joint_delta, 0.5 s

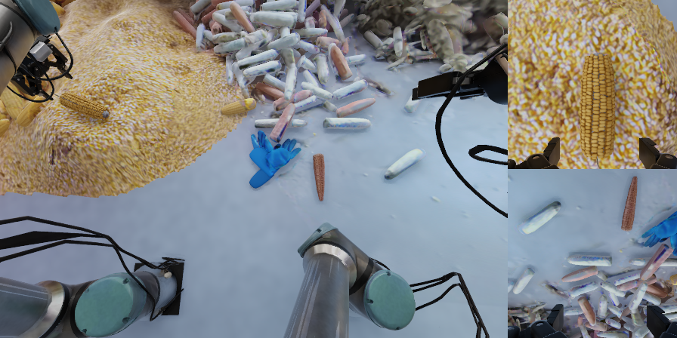R joints 46 -127 109 -96 -70 -41, 377 -361 435, 51 -2 -86, -1 100 -3, 88. L joints 102 -73 83 -102 -87 -58, 575 581 241, 2 7 -100, -94 34 1, 85. Camera 93 0 753, 38 -2 -93, -1 -100 1

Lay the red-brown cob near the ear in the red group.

L498490396614500499503
